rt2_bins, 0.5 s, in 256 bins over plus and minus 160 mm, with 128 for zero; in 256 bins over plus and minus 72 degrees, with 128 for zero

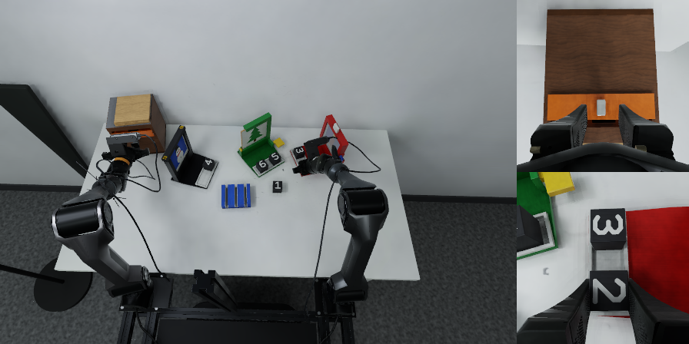R 454 -223 31, 47 18 -87, 35 -94 0, 33. L 452 402 152, 89 16 -42, -17 99 1, 34. Camera -98 -50 1001, 47 1 -88, 3 -100 1

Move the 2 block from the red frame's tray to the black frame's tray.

0 113 156 173 126 132 142 255 128 128 128 128 128 128 168
